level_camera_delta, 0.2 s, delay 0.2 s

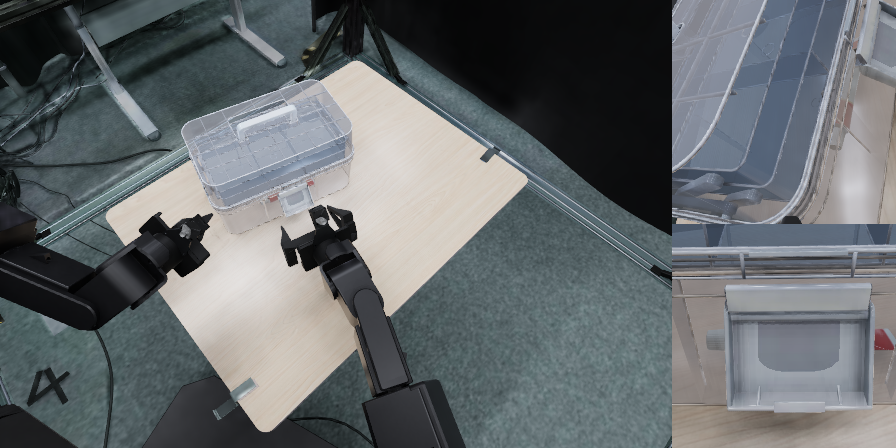R -55 666 394, -45 27 85, 88 -1 47, 99. L -221 573 344, 42 38 83, 60 57 -56, 0. Camera 744, 0 86 50, 100 0 0

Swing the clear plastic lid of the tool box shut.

R502478490503500502501 L500500501
